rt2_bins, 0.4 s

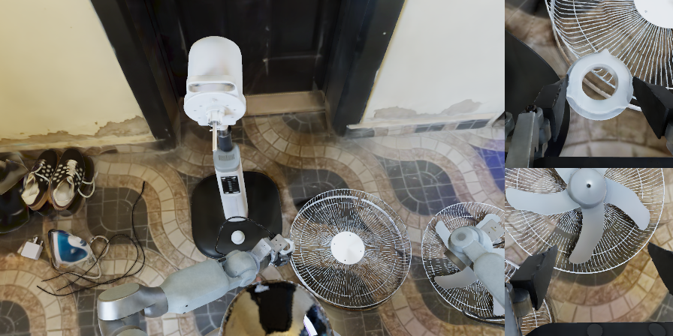R 292 -639 282, 5 -46 -89, -84 -50 21, 78. L 418 -91 109, 38 -52 -76, -80 -60 1, 56. Camera 45 19 1564, 43 -1 -91, -7 -100 -2

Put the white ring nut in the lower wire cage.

0 128 128 128 128 128 128 39 113 87 128 129 127 109 212
